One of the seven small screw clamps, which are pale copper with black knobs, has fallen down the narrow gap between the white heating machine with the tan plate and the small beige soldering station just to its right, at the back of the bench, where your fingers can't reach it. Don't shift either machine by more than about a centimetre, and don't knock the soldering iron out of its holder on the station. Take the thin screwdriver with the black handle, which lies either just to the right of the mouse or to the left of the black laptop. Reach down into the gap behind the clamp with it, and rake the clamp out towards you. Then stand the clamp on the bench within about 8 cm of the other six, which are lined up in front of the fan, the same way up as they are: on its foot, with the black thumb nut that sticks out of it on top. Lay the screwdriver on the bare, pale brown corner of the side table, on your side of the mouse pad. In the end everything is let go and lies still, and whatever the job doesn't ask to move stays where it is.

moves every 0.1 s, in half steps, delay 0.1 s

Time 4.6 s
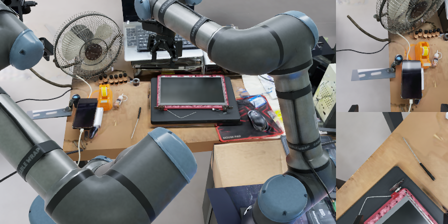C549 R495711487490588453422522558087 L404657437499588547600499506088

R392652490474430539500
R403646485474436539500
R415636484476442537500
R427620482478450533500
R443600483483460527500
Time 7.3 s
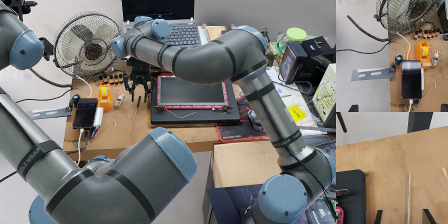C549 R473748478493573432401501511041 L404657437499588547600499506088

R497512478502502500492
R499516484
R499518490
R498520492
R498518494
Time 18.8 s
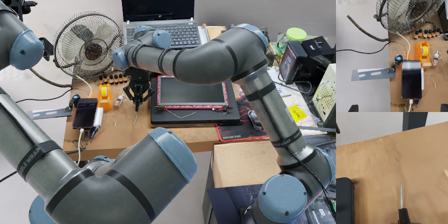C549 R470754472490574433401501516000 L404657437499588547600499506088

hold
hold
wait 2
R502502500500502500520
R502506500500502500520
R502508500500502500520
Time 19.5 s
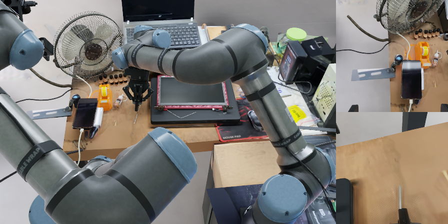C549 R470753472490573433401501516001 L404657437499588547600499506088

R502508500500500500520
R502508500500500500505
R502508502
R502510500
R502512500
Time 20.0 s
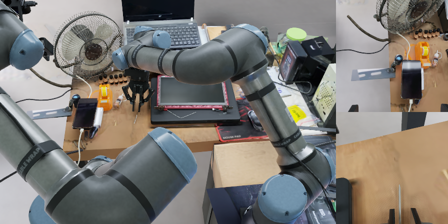C549 R470754472489573433401501517020 L404657437499588547600499506088

R502512500
R502512500
R502512500
R502512500
R502510500
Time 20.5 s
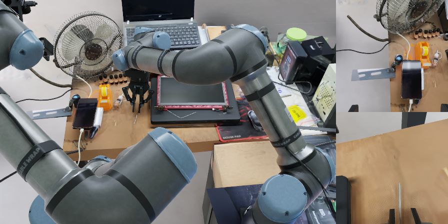C549 R470755472489573433401501517020 L404657437499588547600499506088

R502508500
R502506500
R502504500
hold
hold
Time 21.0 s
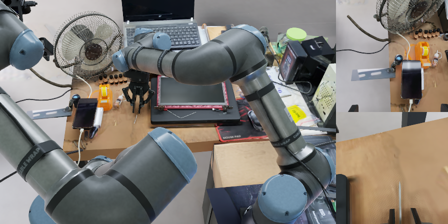C549 R470756472489573433401501517020 L404657437499588547600499506088

R502502502
R502504502
hold
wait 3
R500500500500500500480
R500500500500500500480
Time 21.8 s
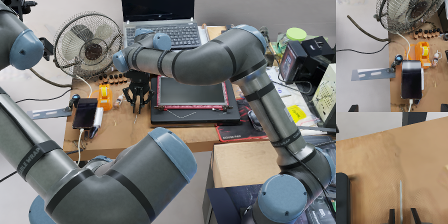C549 R470757472490573433401501516020 L404657437499588547600499506088

R500500500500500500480
hold
R500498500500500500495
hold
hold
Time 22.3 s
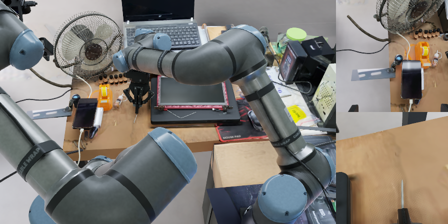C549 R470757472490573433401501516002 L404657437499588547600499506088

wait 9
R497498488
R495498476
R494498466
R490498455
R490498453
R492498462
R494500464
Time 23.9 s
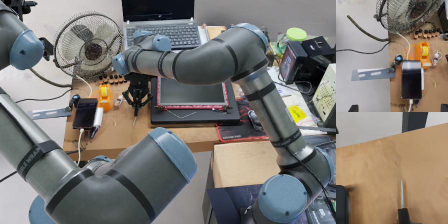C549 R470756467489573433401501516002 L404657437499588547600499506088

R494500466
R494502466
R494502466
R494502468
R496502470
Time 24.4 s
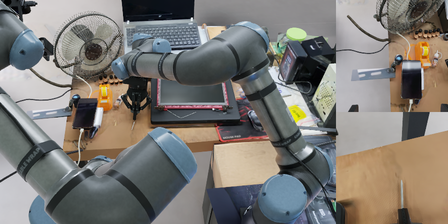C549 R469756462489573433401501516002 L404657437499588547600499506088

R495502472
R495502474
R495502476
R495502478
R497502480
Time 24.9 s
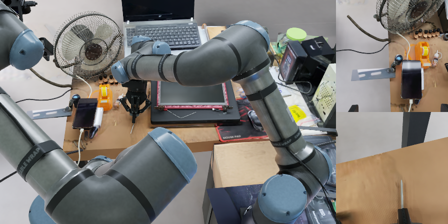C549 R468756458489573433401501516002 L404657437499588547600499506088

R497502482
R497502484
R497502486
R497502488
R499504488
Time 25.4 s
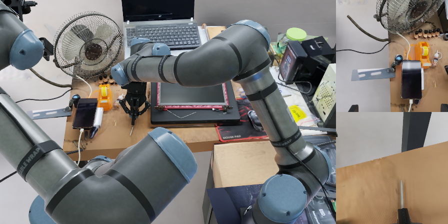C549 R468756456489573433401501516002 L404657437499588547600499506088

R499504488
R499502490
R499502490
R499502490
R499502490
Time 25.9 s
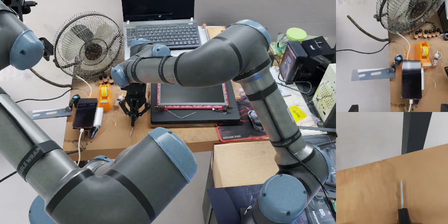C549 R467756455489573433401501516002 L404657437499588547600499506088

R499502490
R499502490
R499502490
R499502490
R498502492
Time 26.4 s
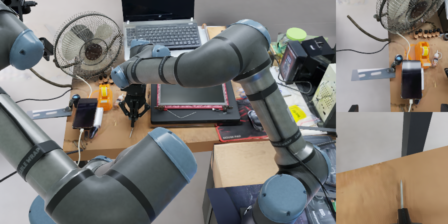C549 R467756454489573433401501516002 L404657437499588547600499506088

R498502492
R498502494
R498502496
hold
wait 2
R500502498500500500524
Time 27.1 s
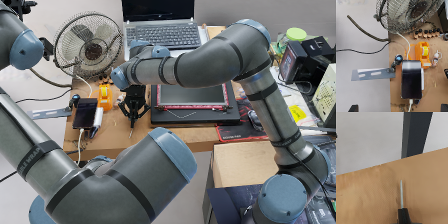C549 R467756453489573433401501516002 L404657437499588547600499506088

R500502498500500500524
R500502500500500500524
R500500500500500500524
R500500500500500500510
hold
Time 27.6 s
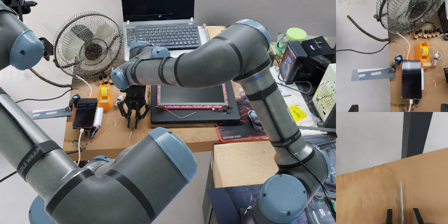C549 R467756452489573433401501516026 L404657437499588547600499506088

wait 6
R503496512
R505494524500498500500
R506490534
R508490542500496500500
R510490545
R510490543500496500500
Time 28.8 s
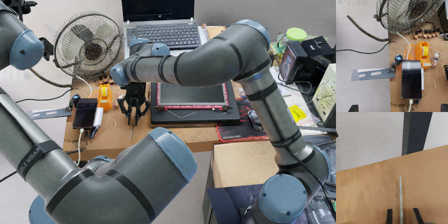C549 R467755456490573433401501515026 L404657437499588547600499506088

R508494542
R508496540500496500500
R506500538
R506500534500496500500
R506502532
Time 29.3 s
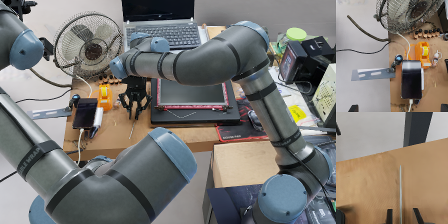C549 R468754462491573433401501514026 L404657437499588547600499506088

R506502530
R507502526500496500500
R505502524
R505502522
R505502520
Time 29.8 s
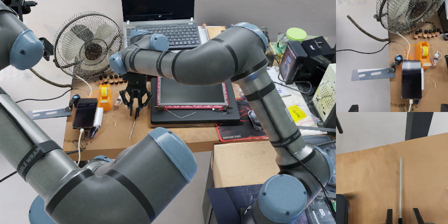C549 R469754466492574433401500512026 L404657437499588547600499506088

R505502518
R505502518
R503502516
R503502514500498500500
R503504512
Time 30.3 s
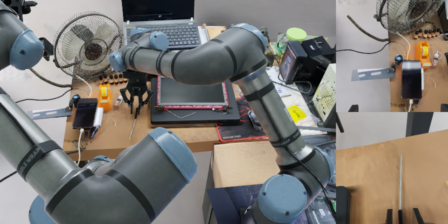C549 R469754468492574433401500511026 L404657437499588547600499506088

R503504512
R503504510
R503502510
R503502510
R503502510
